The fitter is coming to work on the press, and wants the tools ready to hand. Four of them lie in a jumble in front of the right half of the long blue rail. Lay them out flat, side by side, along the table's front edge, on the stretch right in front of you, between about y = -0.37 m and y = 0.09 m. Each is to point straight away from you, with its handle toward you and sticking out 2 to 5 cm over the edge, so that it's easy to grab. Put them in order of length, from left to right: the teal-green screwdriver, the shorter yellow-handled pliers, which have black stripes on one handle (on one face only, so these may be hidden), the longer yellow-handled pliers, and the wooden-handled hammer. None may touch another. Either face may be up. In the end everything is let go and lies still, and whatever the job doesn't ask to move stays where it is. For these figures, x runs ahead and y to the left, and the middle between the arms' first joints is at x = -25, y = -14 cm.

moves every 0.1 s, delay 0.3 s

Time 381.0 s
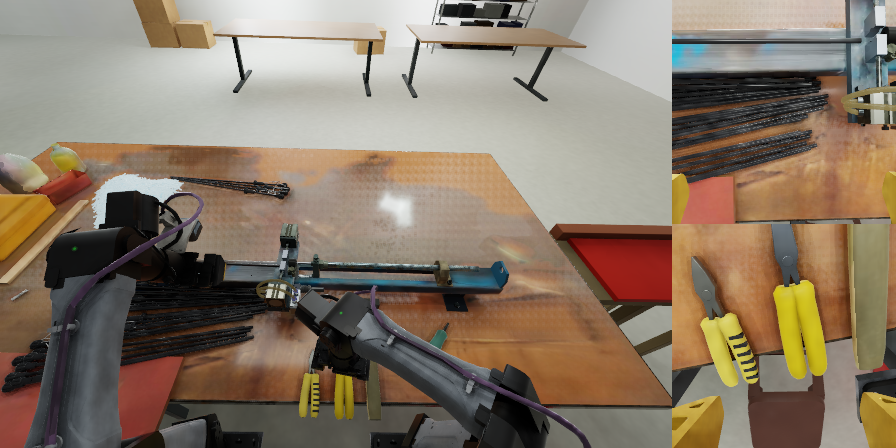C546 R512666299503600499598497478067 L429621333502586550600499499093

R534496504498504501500
R532496503498503501500
R533496503498503501500
R542496507498506501500
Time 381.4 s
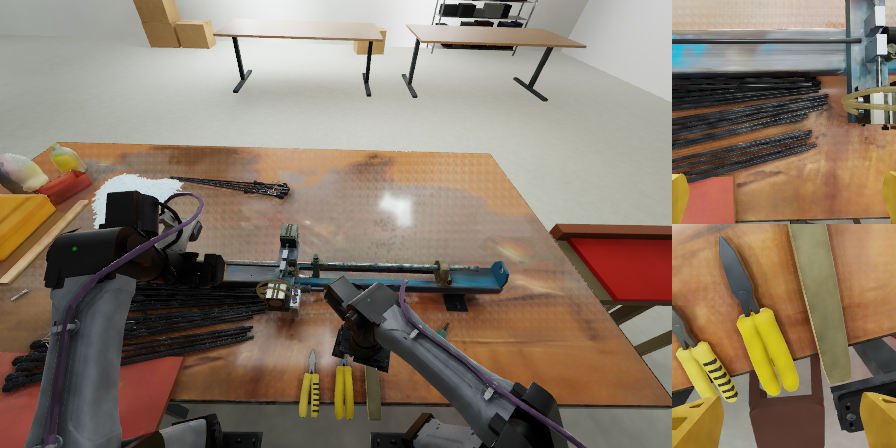C546 R523666304503600499595497469067 L429621333502586550600499499093

R531496502498503501500
R529496502498502502500
R531497503498502502500
R540496507498506502500
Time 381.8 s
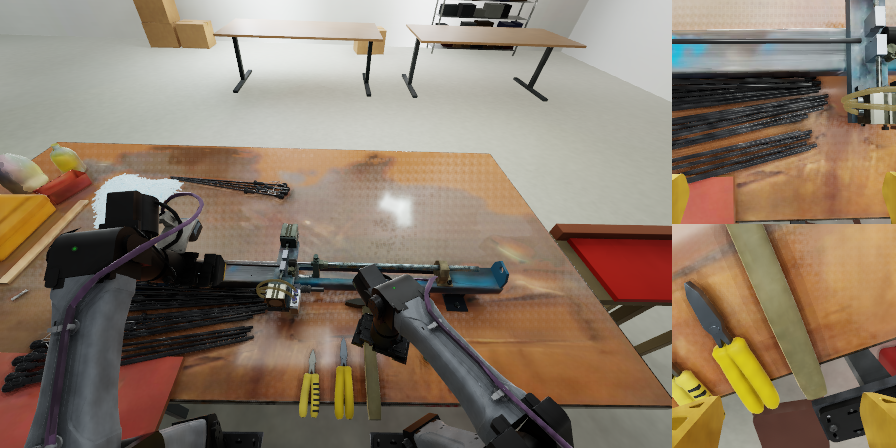C546 R534666308503600498592496462067 L429621333502586550600499499093

R528496504498503502500
R525496506498502502500
R528496510498502502500
R537495515499506503500
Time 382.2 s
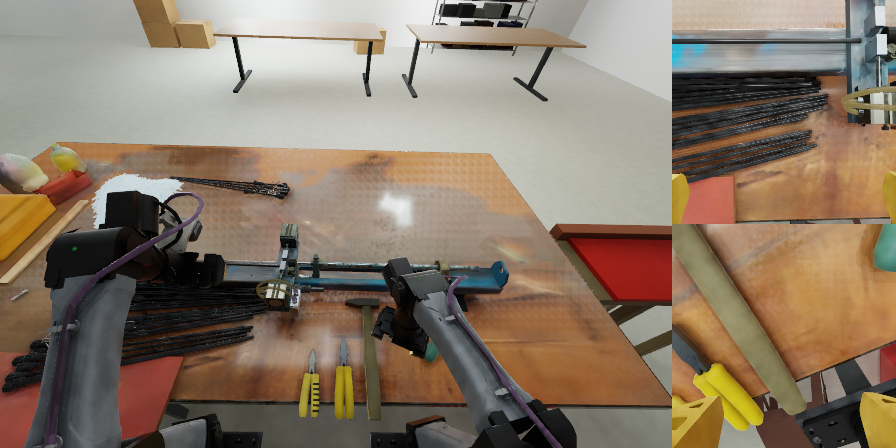C546 R546666311503600497589496454067 L429621333502586550600499499093

R526494512500504503500
R525493513501503503500
R527493515501503503500
R536493519501506503500
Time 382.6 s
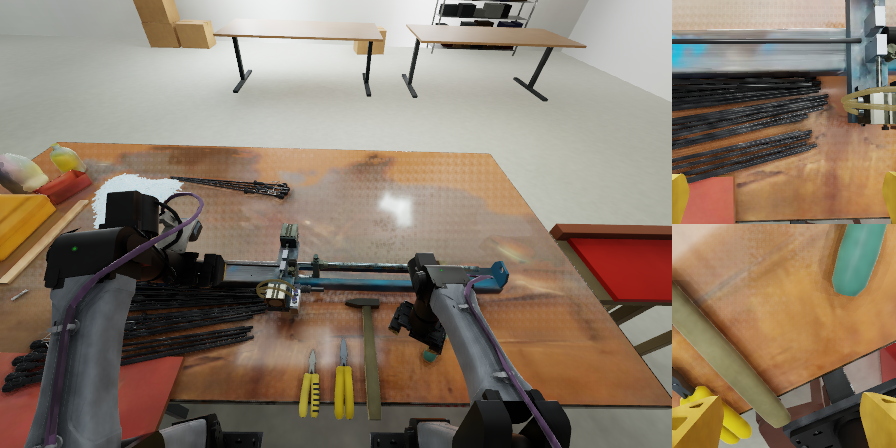C546 R556667314502600494585495447067 L429621333502586550600499499093

R526494514502504502500
R525495514502503502500
R528495516502504502500
R535495520502506502500
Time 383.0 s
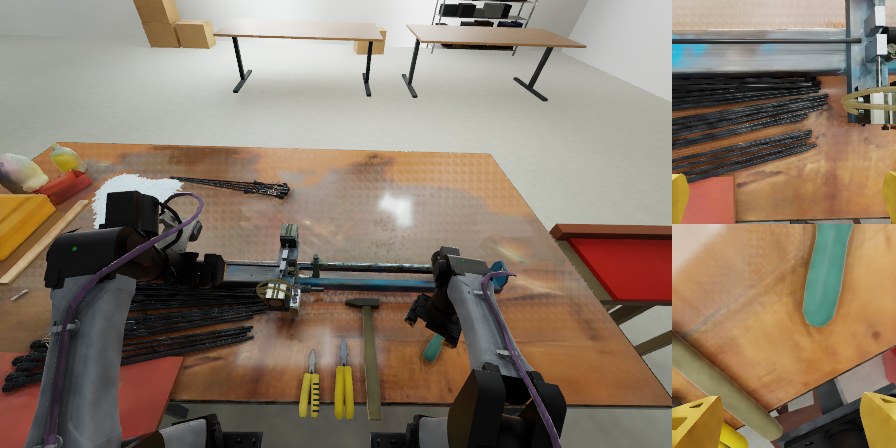C546 R566666318501600493581495442067 L429621333502586550600499499093

R529496516502506502500
R518503512503503502500
R511509510503501502500
R509512510503501501500
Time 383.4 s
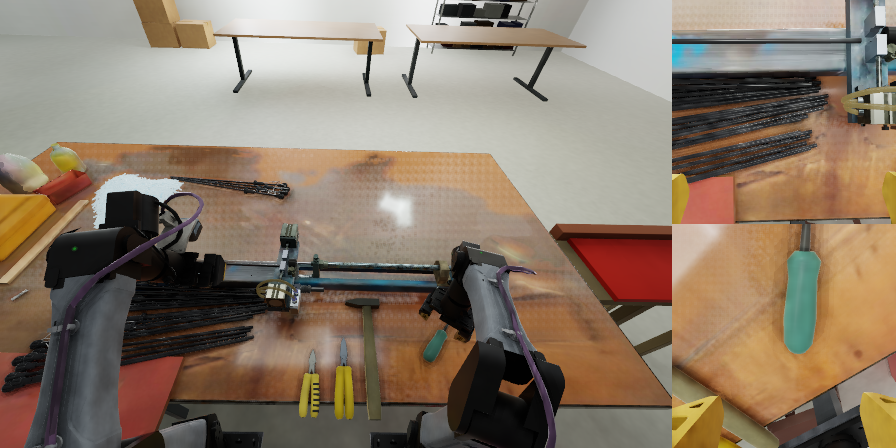C546 R575667322500600492577495437067 L429621333502586550600499499093

R508515509503501502500
R507514506502501502500
R506513505502501502500
R505511506502501502500
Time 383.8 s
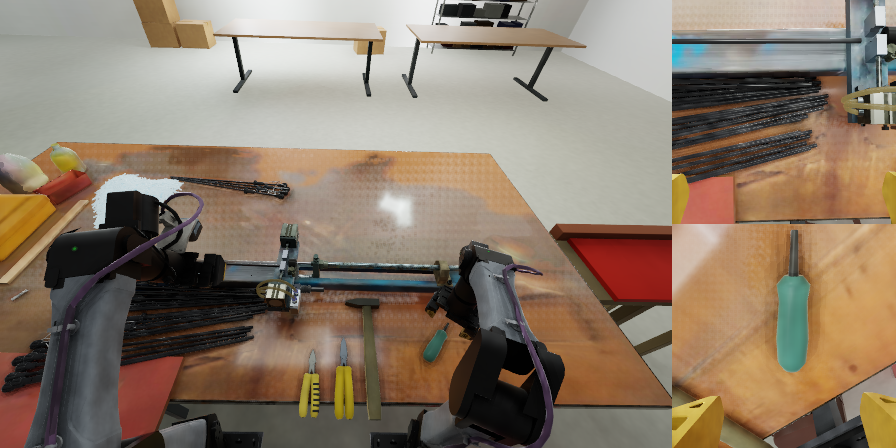C546 R578669324500600493577495436067 L429621333502586550600499499093

R504511505502501502500
R504511505502502502500
R504511504501502502500
R503508503
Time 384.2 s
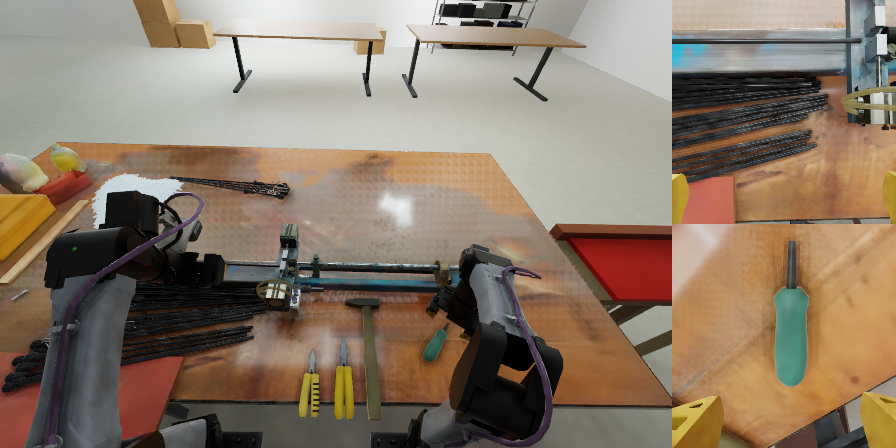C546 R580672325501600493576495436067 L429621333502586550600499499093

R502506503
R501504501
R501503501
R501503500
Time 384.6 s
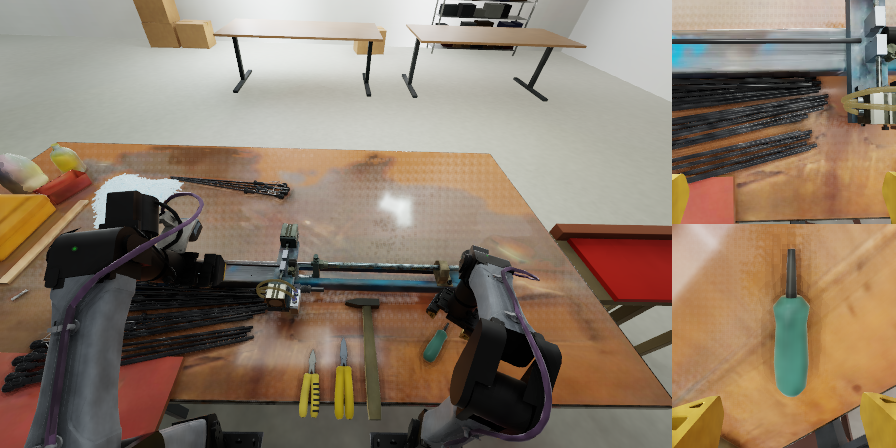C546 R580674325501600494576495435067 L429621333502586550600499499093

R501503501
R501503501
R500503501
R501503501
R501503501
R500503501
R501503501
R501503501
R501503501
R500503501
R501503501
R500503501
R499502501
R499502501
R499502501
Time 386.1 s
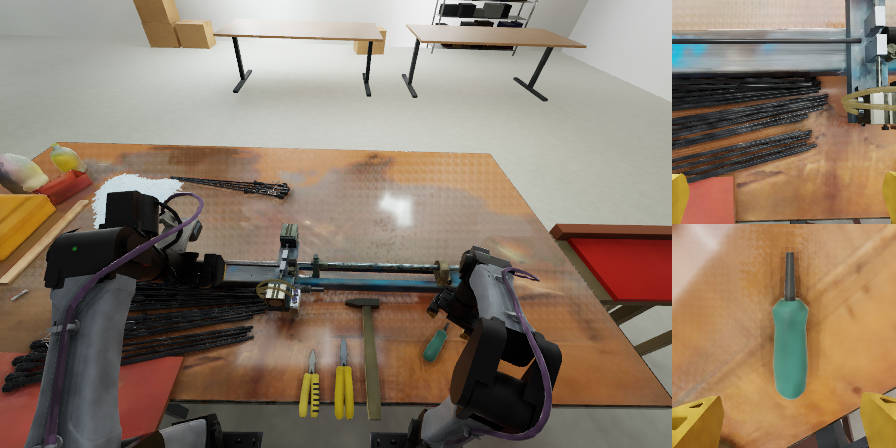C546 R581674325501600494576495435067 L429621333502586550600499499093

R500513500
R500524500500501503500
R500537500500500503500
R501540503501500503500
R502537505503500502500
R503523508504500501500
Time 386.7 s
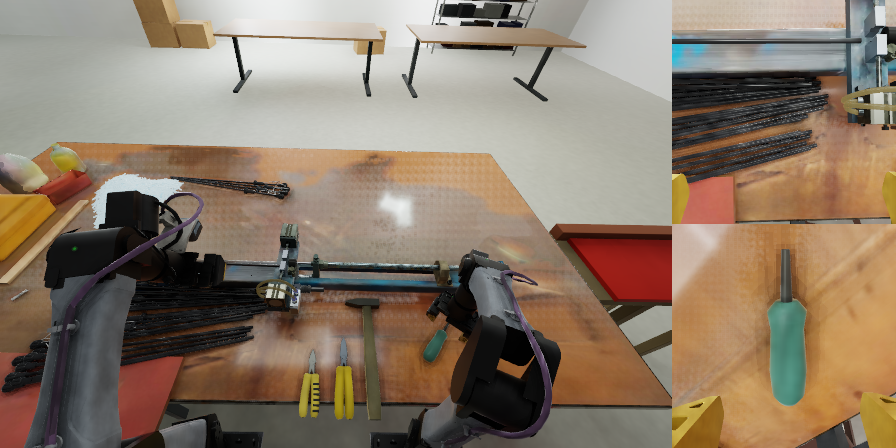C546 R581682323499600490575494434067 L429621333502586550600499499093

R502518509505500501500
R501516509504500501500
R499518505503500502500
R498518504502500502500
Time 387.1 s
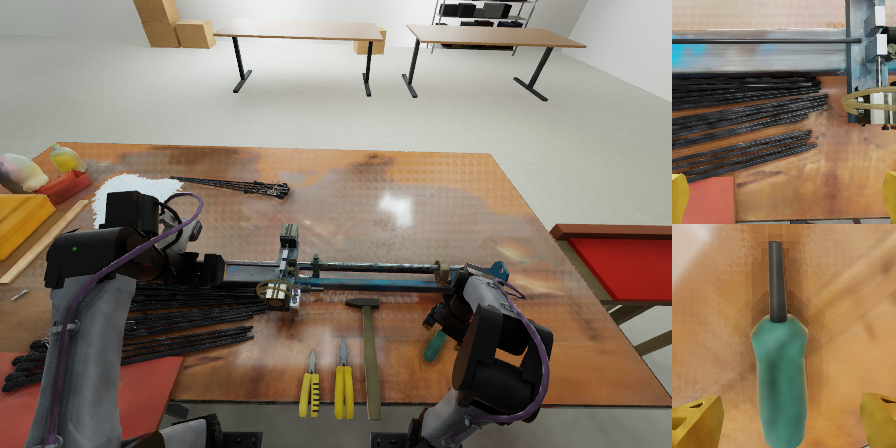C546 R582690324499600491575495434067 L429621333502586550600499499093

R498514504503500502500
R499509504503500502500
R498507504502500502500
R498508503
